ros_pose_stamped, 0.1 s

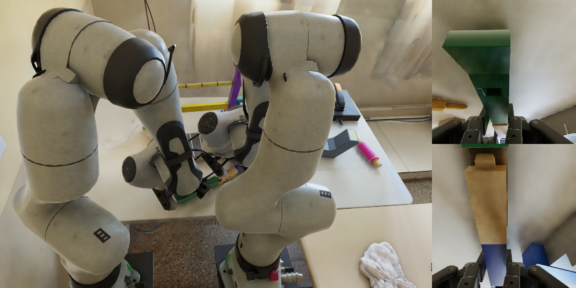R 374 -257 20, 23 -46 -86, 89 46 0, 27. L 298 -104 23, 32 -64 -70, 89 45 0, 27. Camera -317 -1 922, 66 -13 -74, -12 -99 7
right_pose: {position: {x: 0.3741, y: -0.2568, z: 0.0200}, orientation: {x: 0.502, y: 0.823, z: -0.140, w: 0.224}}
right_gripper: {position: 0.0271}
left_pose: {position: {x: 0.2979, y: -0.1042, z: 0.0232}, orientation: {x: 0.483, y: 0.786, z: -0.202, w: 0.329}}
left_gripper: {position: 0.0268}

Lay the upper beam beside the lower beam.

right_pose: {position: {x: 0.3719, y: -0.2505, z: 0.0202}, orientation: {x: 0.502, y: 0.824, z: -0.138, w: 0.223}}
right_gripper: {position: 0.0000}
left_pose: {position: {x: 0.2981, y: -0.1040, z: 0.0231}, orientation: {x: 0.483, y: 0.786, z: -0.202, w: 0.329}}
left_gripper: {position: 0.0001}
